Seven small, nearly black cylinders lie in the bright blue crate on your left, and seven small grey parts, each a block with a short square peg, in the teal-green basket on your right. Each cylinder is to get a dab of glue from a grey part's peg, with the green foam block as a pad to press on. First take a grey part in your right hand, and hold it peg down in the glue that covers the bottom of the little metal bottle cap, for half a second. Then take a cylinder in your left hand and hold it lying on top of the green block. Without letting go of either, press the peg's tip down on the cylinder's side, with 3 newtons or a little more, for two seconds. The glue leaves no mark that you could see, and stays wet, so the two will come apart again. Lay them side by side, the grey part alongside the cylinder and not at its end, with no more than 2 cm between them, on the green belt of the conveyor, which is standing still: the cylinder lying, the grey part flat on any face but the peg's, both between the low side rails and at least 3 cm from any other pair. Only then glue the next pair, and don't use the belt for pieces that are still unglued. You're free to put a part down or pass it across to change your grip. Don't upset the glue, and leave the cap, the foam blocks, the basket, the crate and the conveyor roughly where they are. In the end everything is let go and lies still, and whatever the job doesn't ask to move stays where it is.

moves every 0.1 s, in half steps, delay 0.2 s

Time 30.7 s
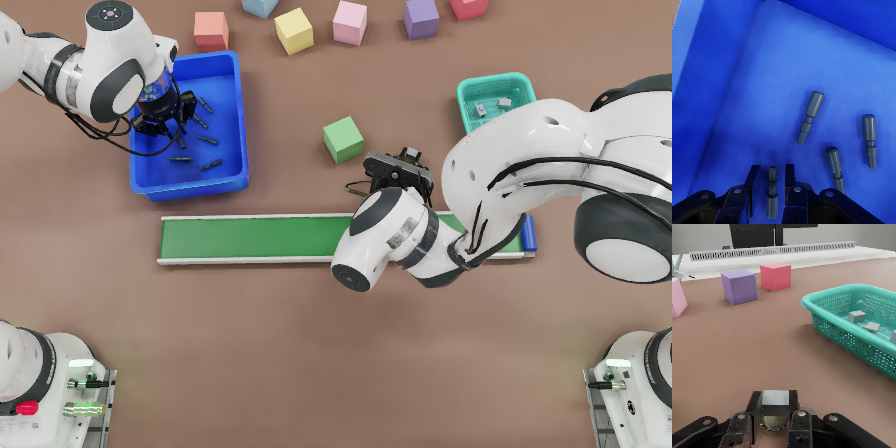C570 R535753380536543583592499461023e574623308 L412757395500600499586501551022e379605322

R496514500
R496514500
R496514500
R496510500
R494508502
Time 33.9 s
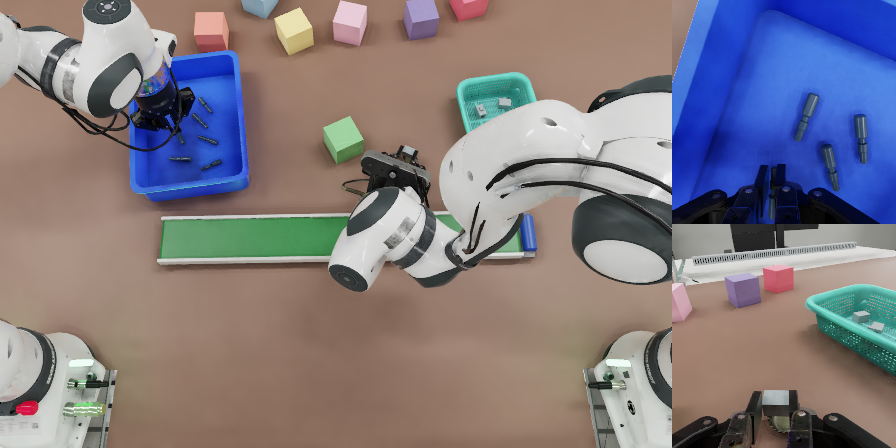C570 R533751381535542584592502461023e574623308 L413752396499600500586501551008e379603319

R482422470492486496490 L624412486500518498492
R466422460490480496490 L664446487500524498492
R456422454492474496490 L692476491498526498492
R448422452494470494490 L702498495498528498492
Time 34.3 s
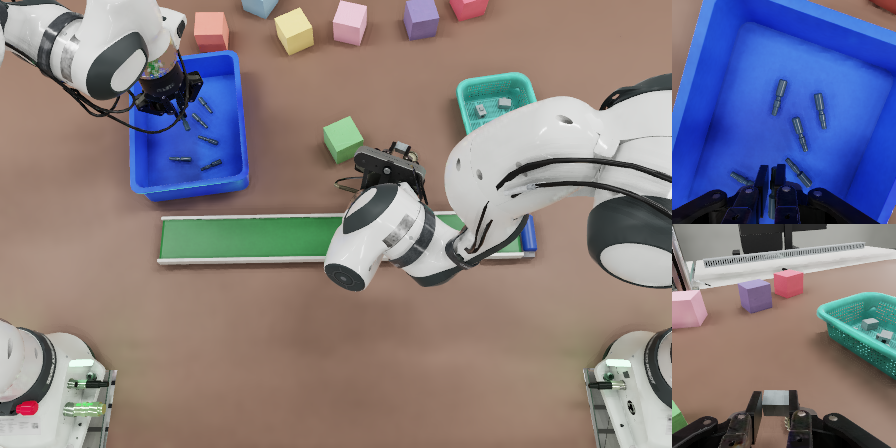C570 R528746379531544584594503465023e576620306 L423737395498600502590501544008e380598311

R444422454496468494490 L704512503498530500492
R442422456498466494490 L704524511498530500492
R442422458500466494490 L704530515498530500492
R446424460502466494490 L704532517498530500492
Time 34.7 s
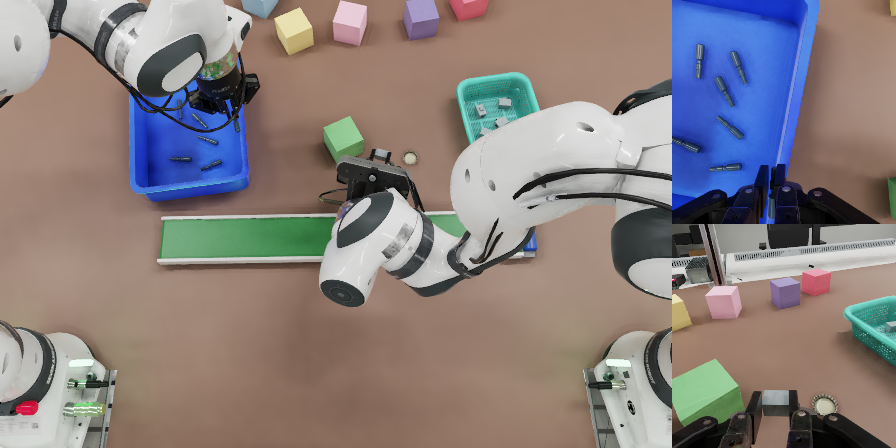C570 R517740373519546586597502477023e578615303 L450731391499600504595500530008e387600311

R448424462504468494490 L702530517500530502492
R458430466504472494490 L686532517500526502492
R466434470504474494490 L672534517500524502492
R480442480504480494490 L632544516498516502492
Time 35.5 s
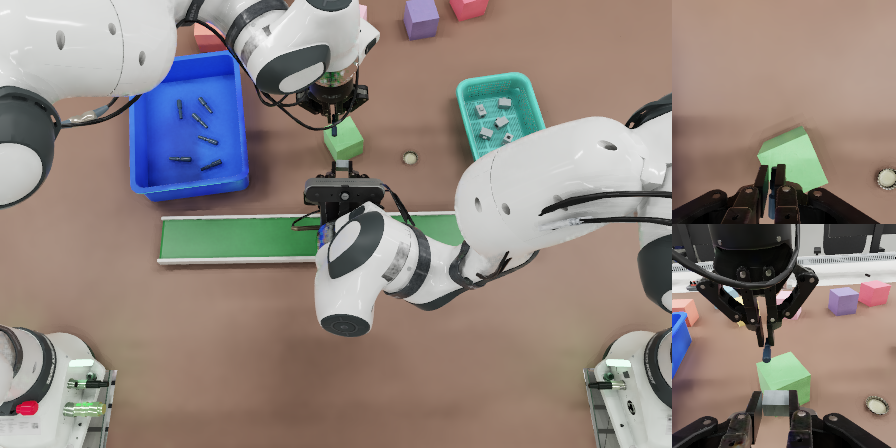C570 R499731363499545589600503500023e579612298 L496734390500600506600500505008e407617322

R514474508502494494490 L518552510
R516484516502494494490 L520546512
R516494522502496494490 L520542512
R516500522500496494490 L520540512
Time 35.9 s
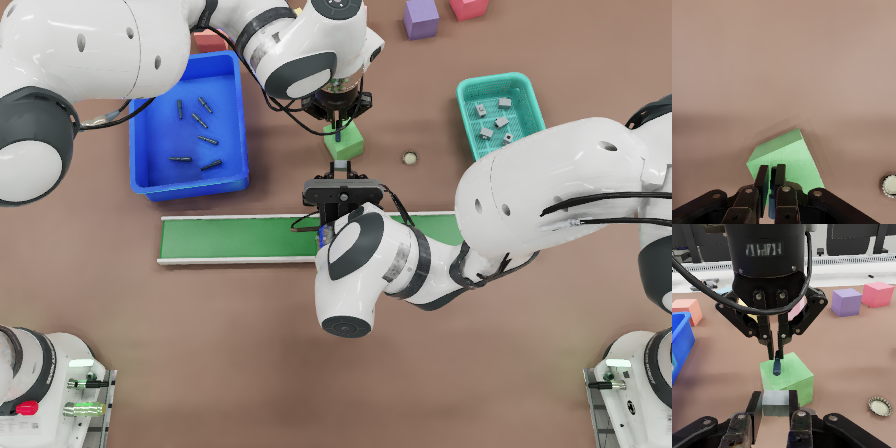C570 R499731363497544590600503502023e579612298 L497739390499600505600501504008e409621324

R514504520 L520540510
R510502516 L520536510
R508498514 L520534510
R506492512 L520530510
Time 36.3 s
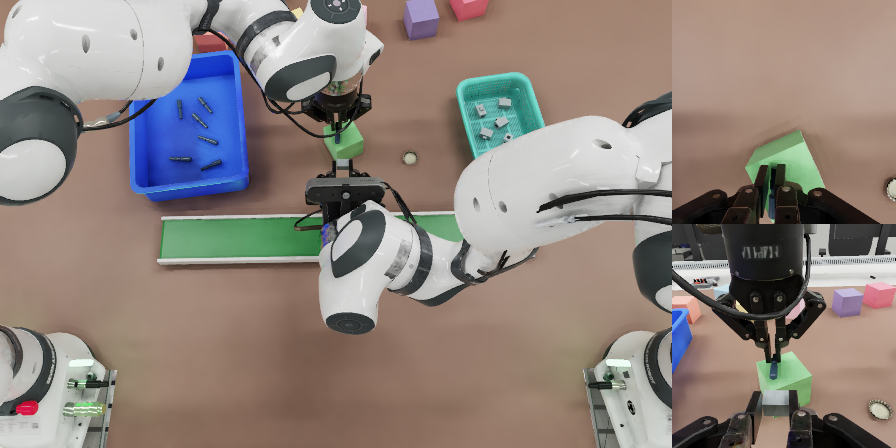C570 R500733365497544590600501503023e578612298 L497741390499600505600501504008e409621325

R504486512 L520528510
R502484512 L520528510
R502482512 L520528510
R502482510 L520526508
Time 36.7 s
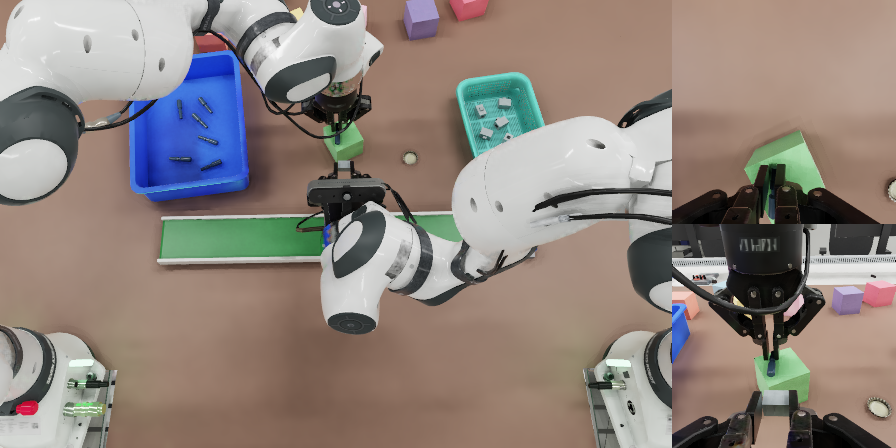C570 R500735365497545589600500503023e578613299 L497742390499600505600501504008e409622325

R504484506 L516520506
R504486502 L512512506
R502486498 L510514504
R502488496 L508514502
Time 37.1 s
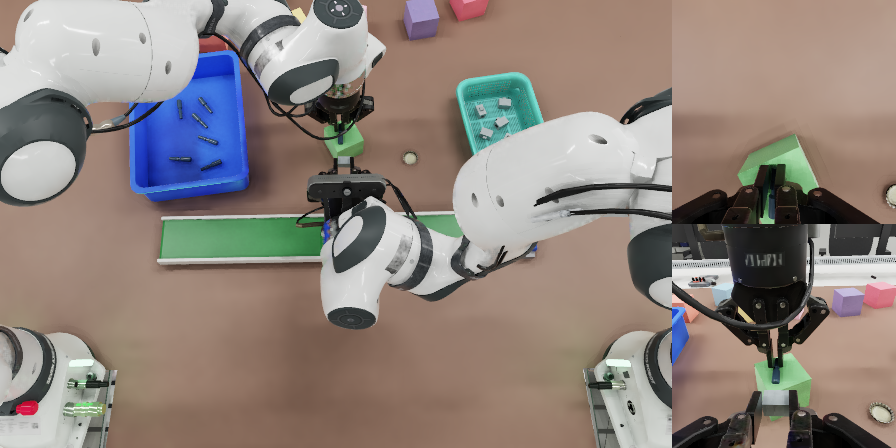C570 R500734367497544590600501503023e578613299 L498744391500600505600500504008e410623326

R504492494 L506514502
R506496494 L506514502
R508500496 L506514502
R508502496 L506514502
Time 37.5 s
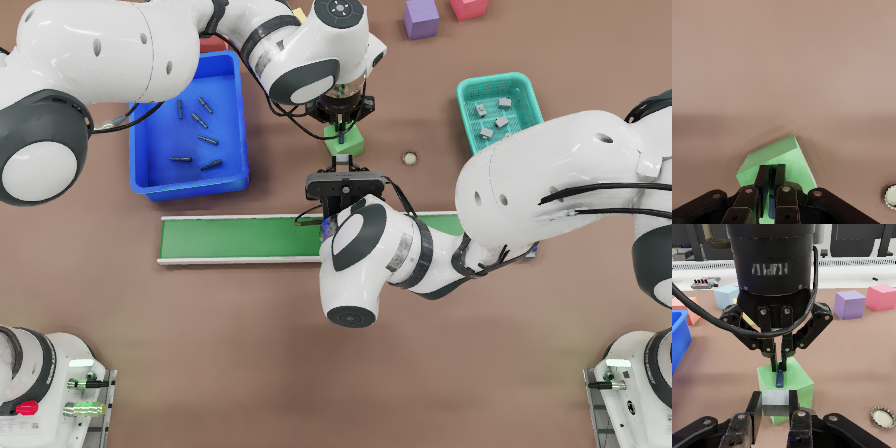C570 R500733367496544590600501504023e579612299 L499744391500600505600500504008e410624326

R506502498 L506514502
L506514502
L506514502
L506514502
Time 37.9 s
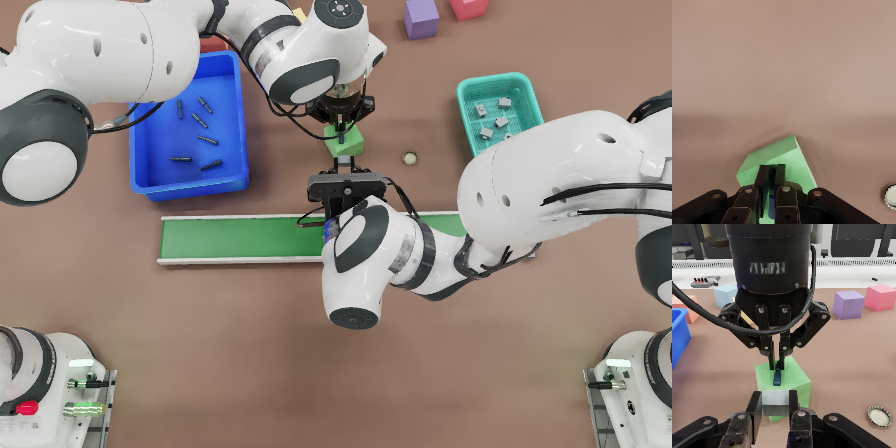C570 R501733366497544590600500504023e579612299 L499744391500600505600500504008e410624326

L506514502
R500500506 L504514502
R500502510 L504514500
R498506524 L502514500
R496508534 L502512500
R492512544 L502512500
R486514552 L502512500
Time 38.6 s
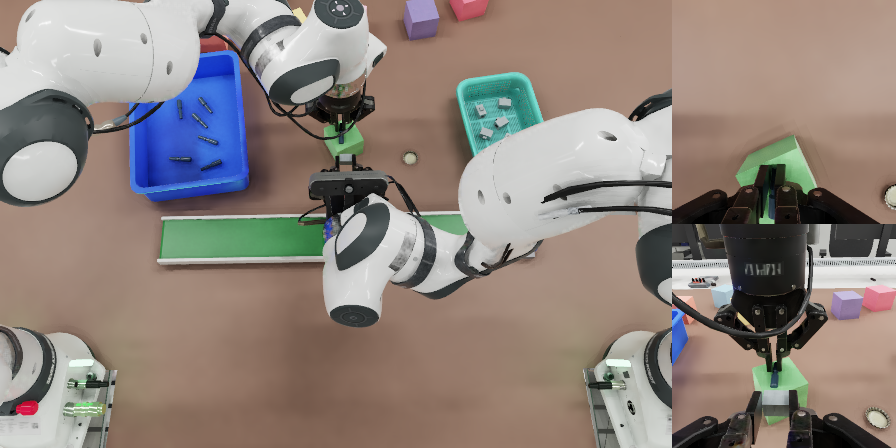C570 R502733368498545590600500503023e580612300 L499744391500600505600500504008e411624326

R482518556 L502512500
R478522558 L502512500
R476528556 L502512500
R474534554 L502512500
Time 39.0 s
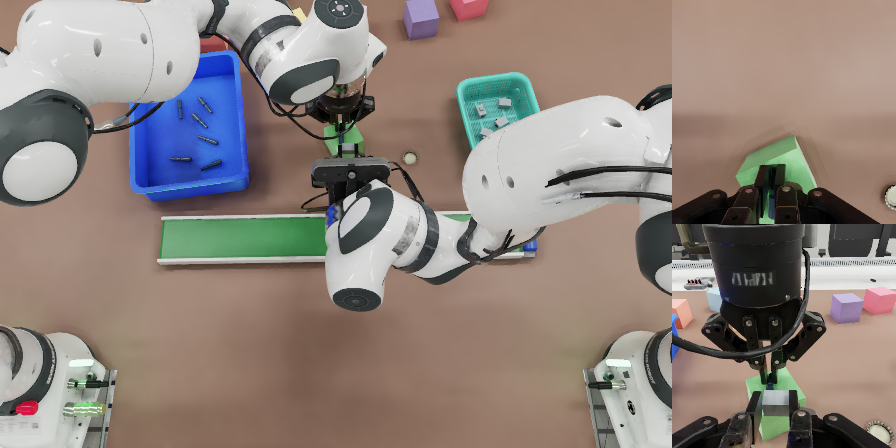C570 R502732374497545589600500503023e581612302 L499744391500600505600500504008e411624326

R476536546 L502512500
R476538538 L502512500
R478536528 L502512500
R478532522 L502512500
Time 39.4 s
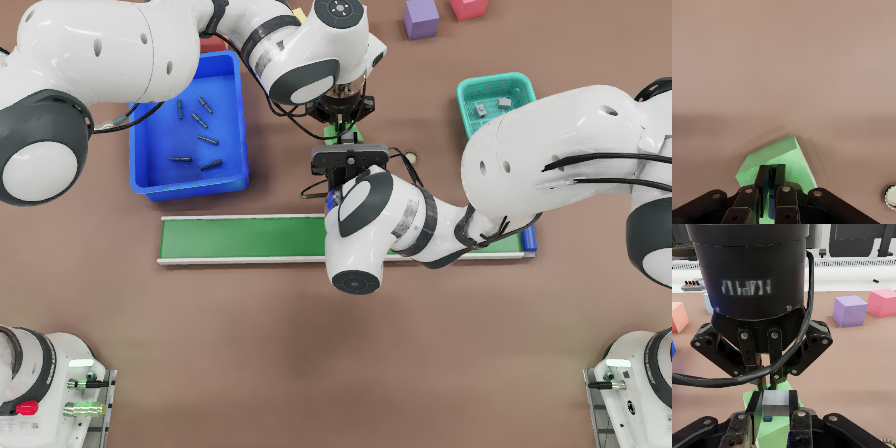C570 R502733380497545589600500503023e580614304 L499744391500600505600500504008e411624326

R478528518 L502512500
R478526516 L502512500
R480524514 L502512500
R480524514 L502512500
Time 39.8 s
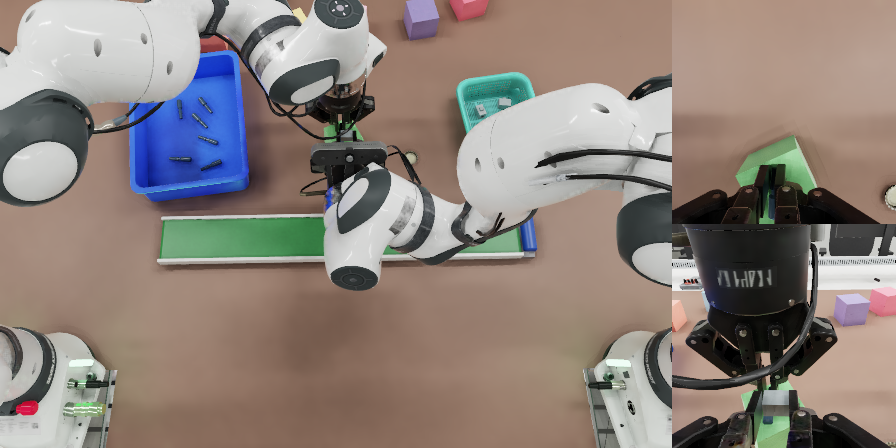C570 R502735381498545589600500503023e579615305 L499744391500600505600500504008e411624326

R482524514 L502512500
R482522514 L502512500
R484522512 L502512500
R488516508 L502512500
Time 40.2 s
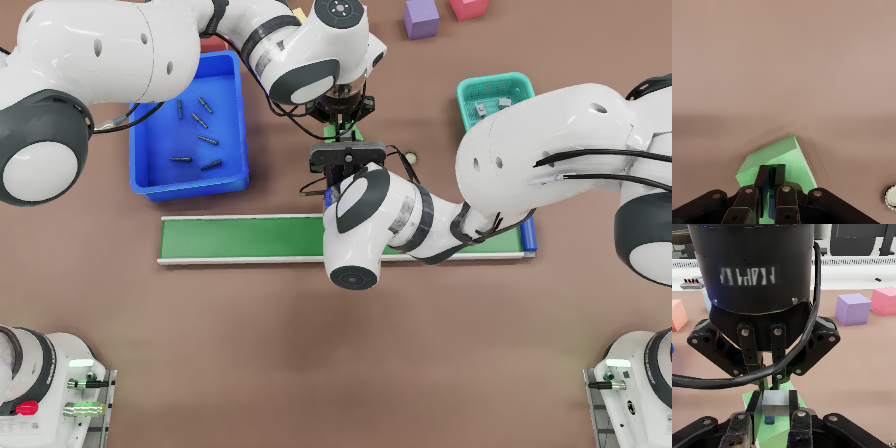C570 R501736382497545589600500503023e579616306 L499744391500600505600500504008e411624326

R490508504 L502512500
R494500498 L502512500
R498494496 L502512500
R502490496 L502512500
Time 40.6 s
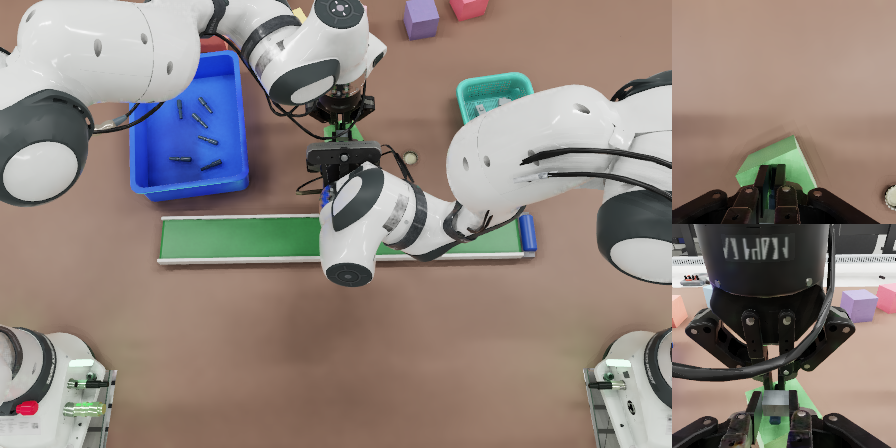C570 R499739383497545589600500503023e577619307 L499744391500600505600500504008e411624326

R504492498 L502512500
R506492498 L502512500
R506492500 L502512500
R506492498 L502512500
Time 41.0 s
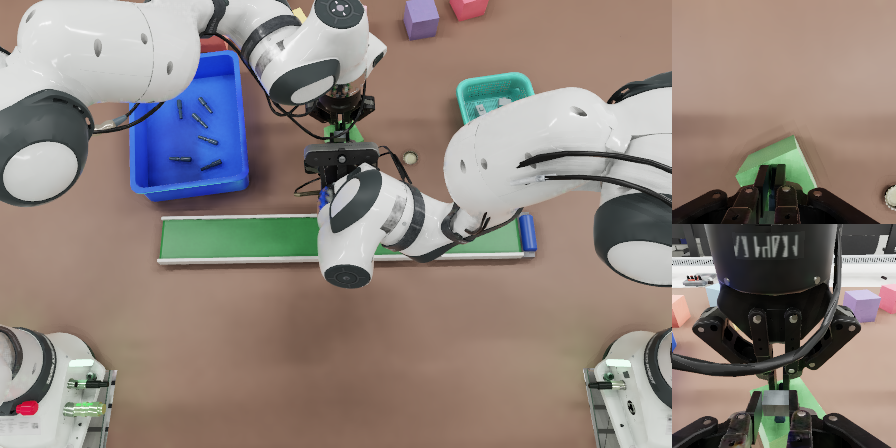C570 R498739383497545589600500504023e576619307 L499744391500600505600500504008e411624326

R506492498 L502512500
R506492498 L502512500
R506494498 L502512500
R506496498 L502512500
R508498496 L502512500
R508500496 L502512500
R506500496 L502512500
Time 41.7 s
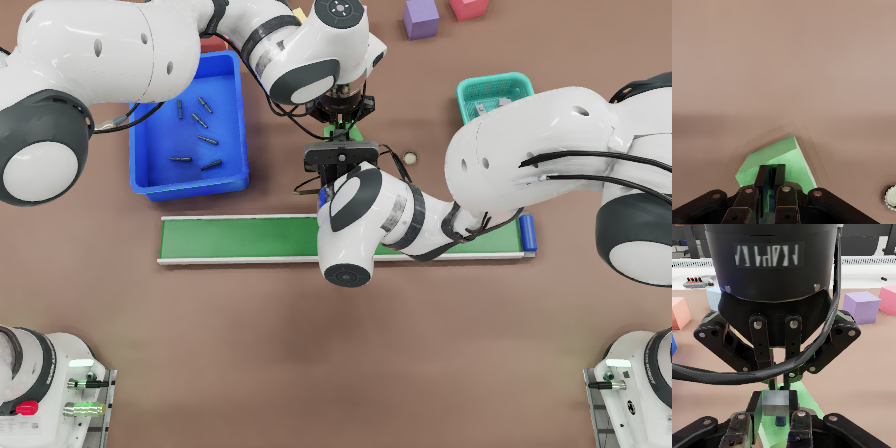C570 R498738383497544590600500504023e577619307 L499744391500600505600500504008e411624326

R504500498 L502512500
L500512500
L500512500
L500512498
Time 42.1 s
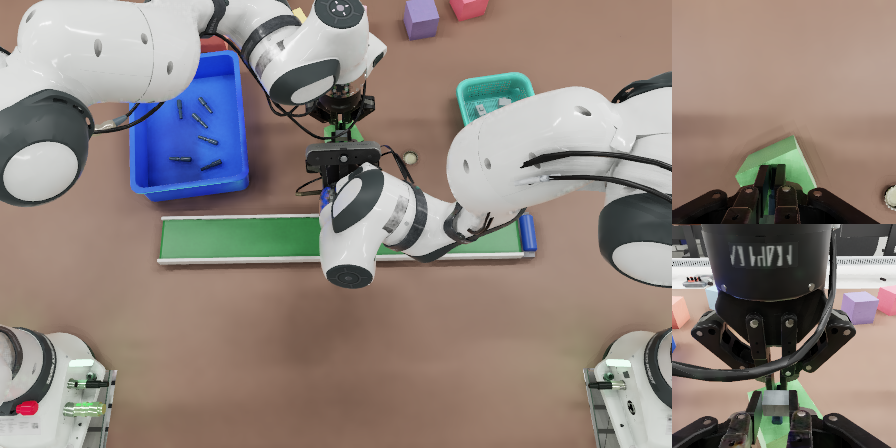C570 R499738383497544590600499504023e577618306 L499744391500600505600500504008e411624326

L502512498
R500504502 L500512498
R498506502 L500512498
R498508502 L500512500
R498512502 L500512498
R498514502 L500512498
R498516502 L500512498
R496516504 L500512498
R496516504 L500512498
R496514504 L500512498
R496514504 L500512498
R494514504 L500512498
R494514504 L500512498
R494514504 L500512498
R494514504 L500512498
R492510504 L500512498
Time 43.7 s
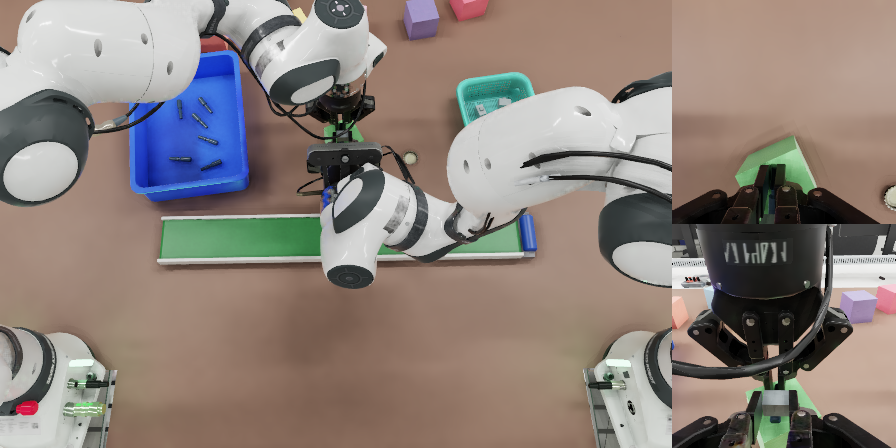C570 R500738383497545589600500504023e577618306 L499744391500600506600500504008e411624326

R490506504 L500512498
R492506502 L500512498
R492506500 L500512498
R494506500 L500512498
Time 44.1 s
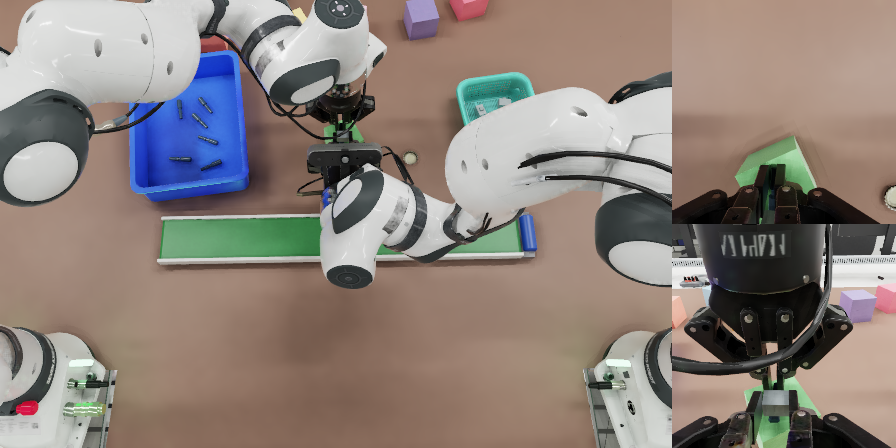C570 R500739383497544590600500503023e577619307 L499744391500600506600500504008e411624326

R496506498 L500512498
R498506496 L500512498
R500506496 L500512498
R500506496 L500512498
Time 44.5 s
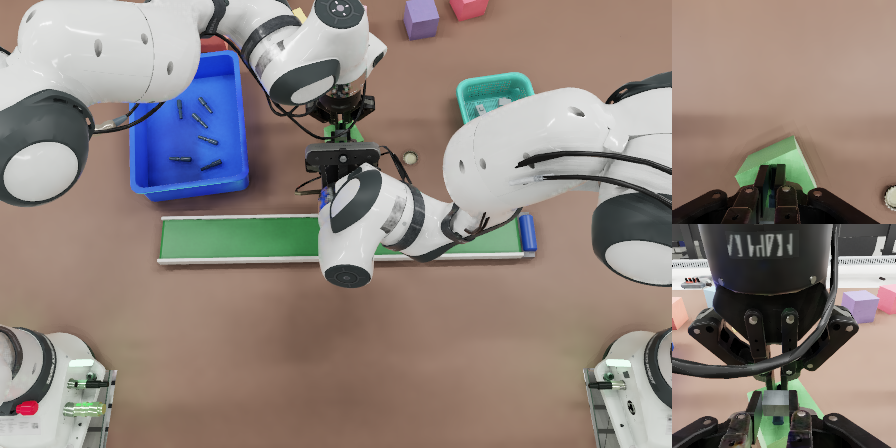C570 R499739384497544590600500503023e576619307 L499744391500600506600500504008e411624326

R500506496 L500512498
R500506496 L500512498
R500506496 L500512498
R500506496 L500512498
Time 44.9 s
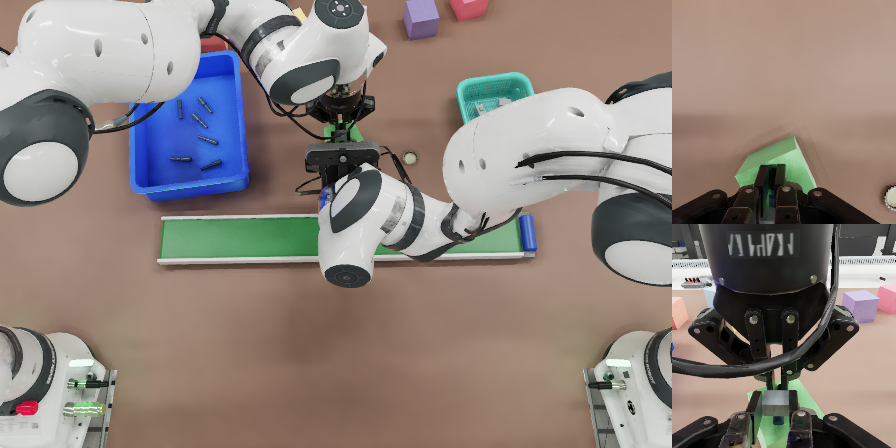C570 R499739384497544590600500503023e576620307 L499744391500600506600500504008e411624326

R500506496 L500512498
R500506496 L500512498
R500506496 L500512498
R500506496 L500512498
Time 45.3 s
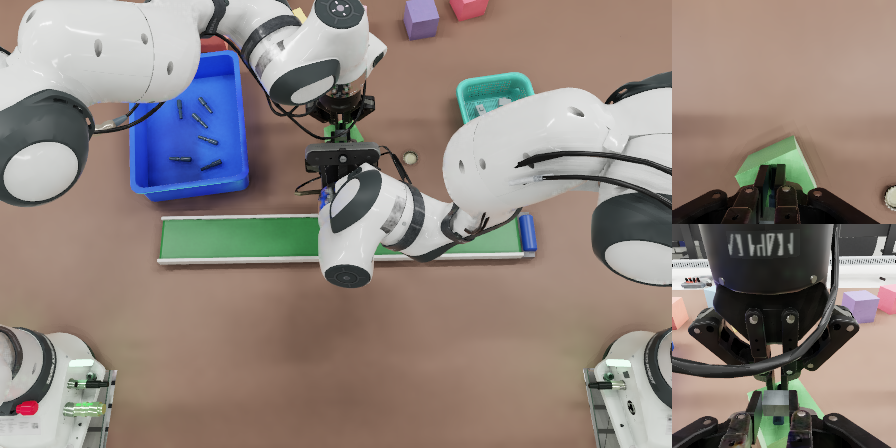C570 R499739384497544590600500503023e576620307 L499744391500600506600500504008e411624326

R500506496 L500512498
R500506496 L500512498
R500506496 L500512498
R500506496 L500512498
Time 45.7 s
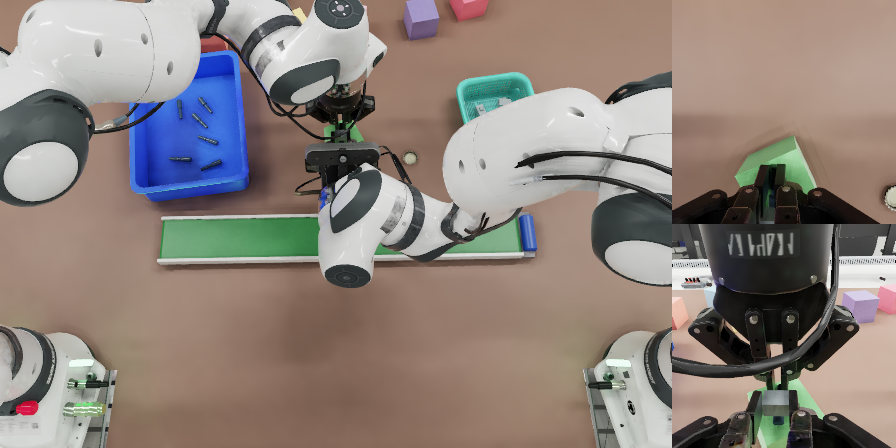C570 R499739384497544590600500503023e576620307 L499744391500600506600500504008e411624326

R500506496 L500512498
R500506496 L500512498
R500506496 L500512498
R500506496 L500512498
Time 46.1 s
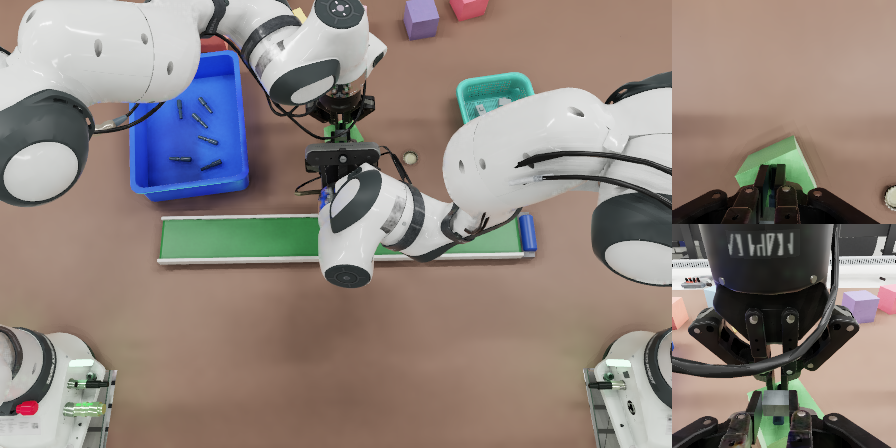C570 R499739384497544590600500503023e576620307 L499744391500600506600500504008e411624326

R500506496 L500512498
R500506496 L500512498
R500506496 L500512498
R500506496 L500512498
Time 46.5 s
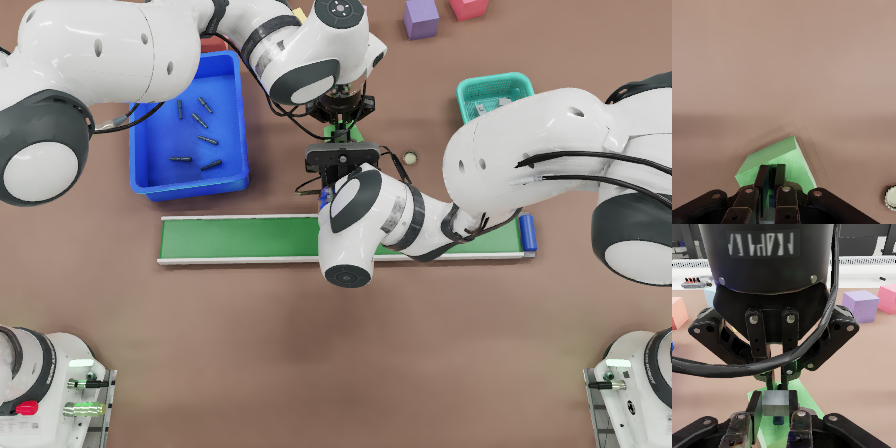C570 R499739384497544590600500503023e576620307 L499744391500600506600500504008e411624326

R500494496 L500512498
R500482496 L500512498
R500464492 L500512498
R502446488 L500512498
R504436474 L500512498
R508426460 L500512498
R524422442494502498490 L500512498
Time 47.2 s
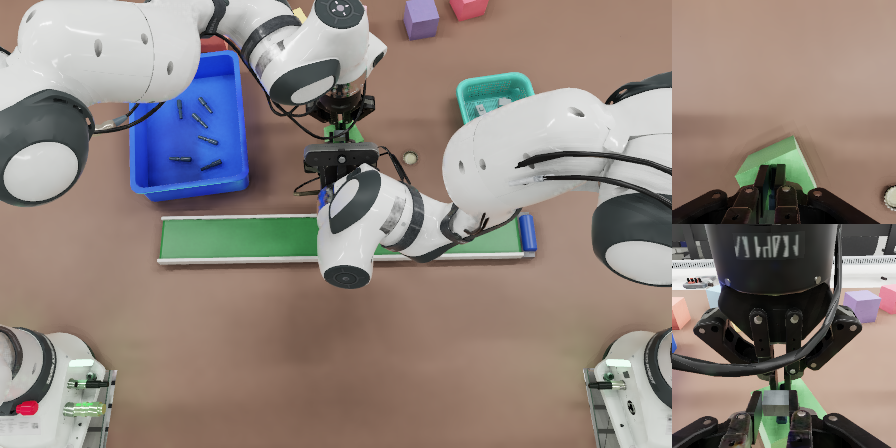C570 R498738383496544590600501504023e576619307 L499744391500600506600500504008e411624326

R540422426490506496490 L500512498
R576436420472510494490 L500512498
R604448420454512494490 L500512498
R636464426434516496490 L500512498
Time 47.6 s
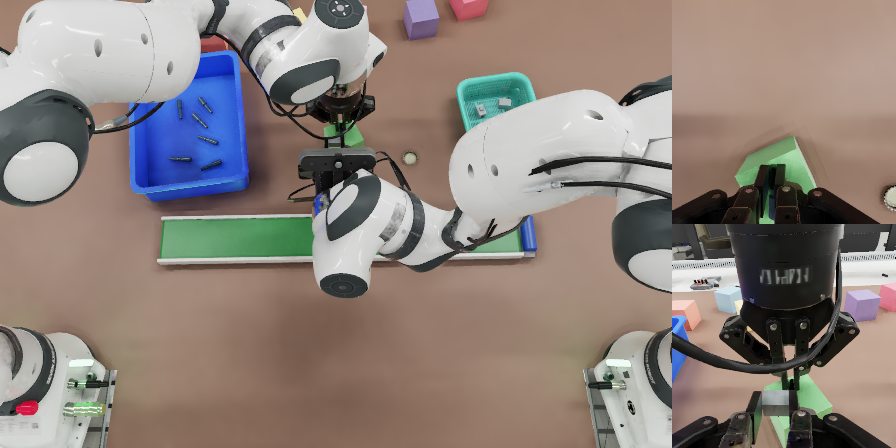C570 R496734376496547588600503503023e579615304 L499744391500600506600500504008e411624326

R658472435422518498490 L500512498
R666476441418518502490 L500512498
R662480441420516506490 L500512498
R648482441428514508490 L500512498
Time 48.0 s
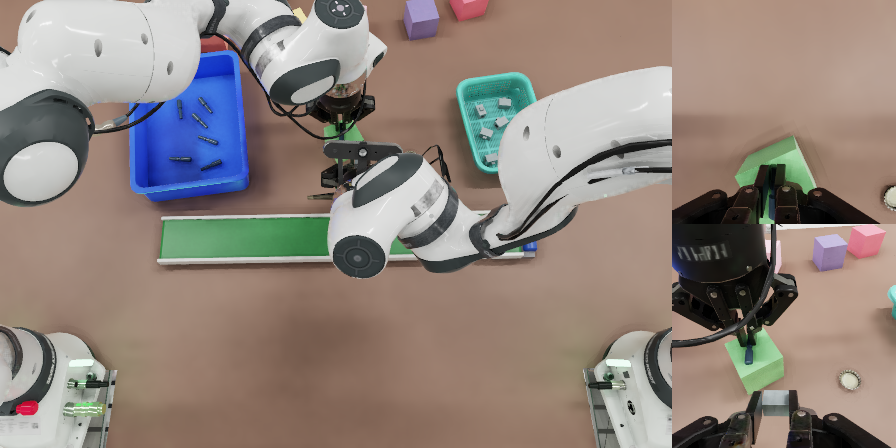C570 R514735364505578562600500492023e593603301 L499744391500600506600500504008e411624326

R634484440434514510490 L500512498
R618484442442512510490 L500512498
R608484446448512512490 L500512498
R602484450452510512490 L500512498
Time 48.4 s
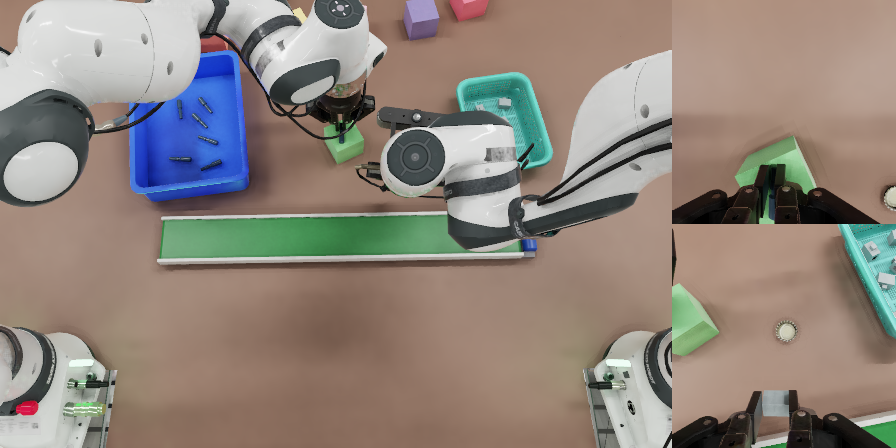C570 R530736358506595531599499484023e604597300 L499744391500600506600500504008e411624326

R600484452452510514490 L500512498
R606486452450512516490 L500512498
R614486450446514516490 L500512498
R616486448444514518490 L500512498
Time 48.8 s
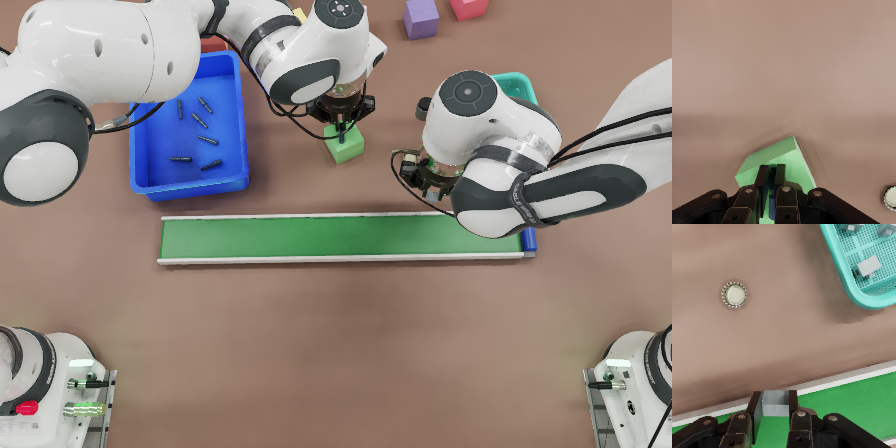C570 R543739351502600500597499477023e611594298 L499744391500600506600500504008e411624326

R612488448444514520490 L500512498
R590492458454512520490 L500512498
R570498466466510518490 L500512498
R540506474480506514490 L500512498
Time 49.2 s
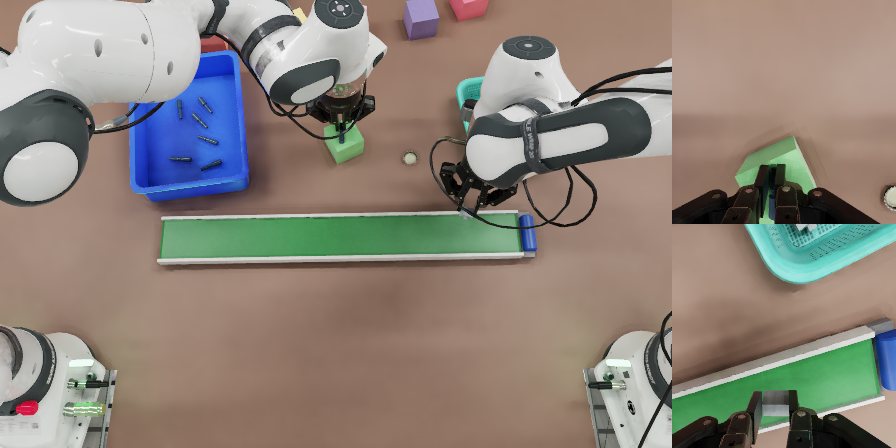C570 R560741345493595470595497470023e615593299 L499744391500600506600500504008e411624326

R518516478488502510490 L500512498
R504516482494500508490 L500512498
R498514488498500508490 L500512498
R496506494500500508490 L500512498
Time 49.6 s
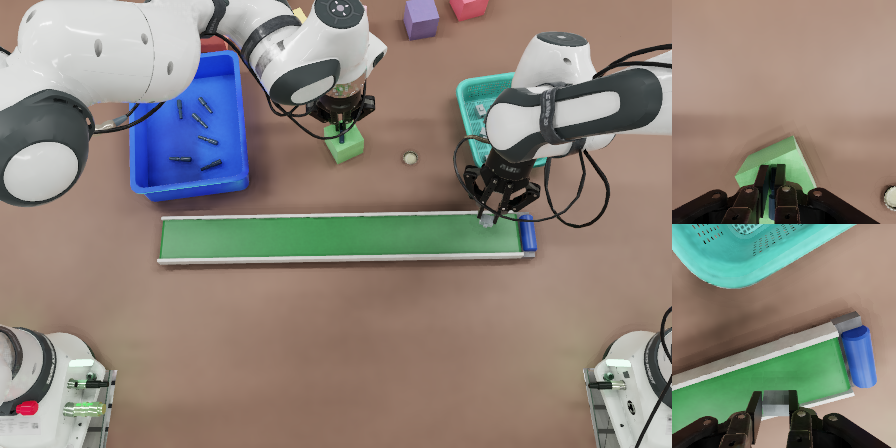C570 R567744341489590458594496467023e617594302 L499744391500600506600500504008e411624326

R496498500502502508490 L500512498
R494492500502502508490 L500512498
R494488502502502508490 L500512498
R494488502502502508490 L500512498
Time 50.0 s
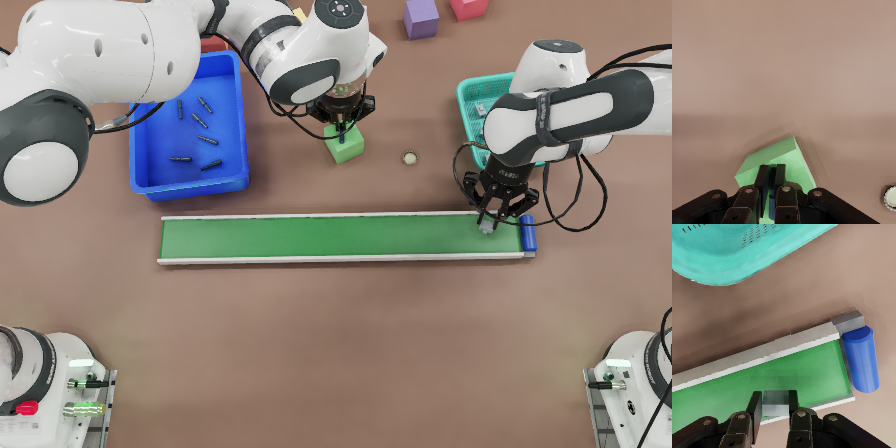C570 R568746340489590457594496467023e616595304 L499744391500600506600500504008e411624326

R494488502502500508490 L500512498
R498488502502500506490 L500512498
R502490502 L500512498
R504490500 L500512498
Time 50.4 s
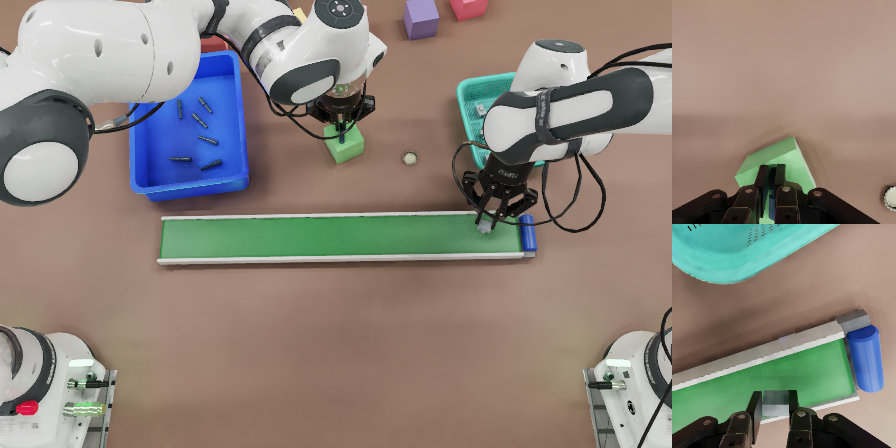C570 R566746340487590457594498467023e617595304 L499744391500600506600500504008e411624326

R506490500 L500512498
R506490498 L500512498
R506492496 L500512498
R504494494 L500512498
